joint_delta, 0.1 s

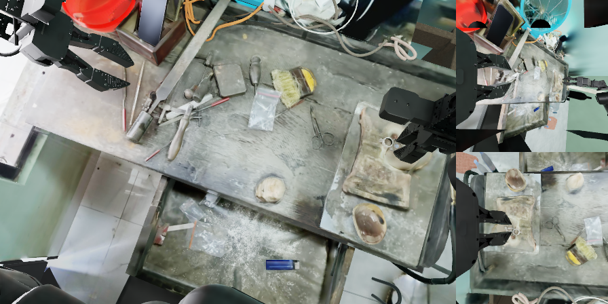R joints -71 -45 88 -99 1 49 72, 490 -201 69, 0 0 -100, 99 11 0, 21. L joints 96 79 78 -104 43 1 -60, 351 371 173, 21 -64 -74, -95 -31 0, 37. Camera 158 56 828, 21 10 -97, 43 -90 0

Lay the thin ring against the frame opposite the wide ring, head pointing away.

R502488500536498458499492 L500500500500500500500501
